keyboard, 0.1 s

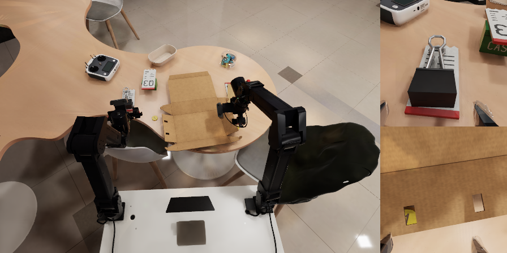R 227 805 558, 0 99 15, 1 -15 99, 66. L -325 816 612, -19 33 92, 98 1 19, 73. Camera 875, 0 85 53, 100 -1 0

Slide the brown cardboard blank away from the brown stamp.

R> a1 f1 w3 k1 q1 l1 x1 L> x1
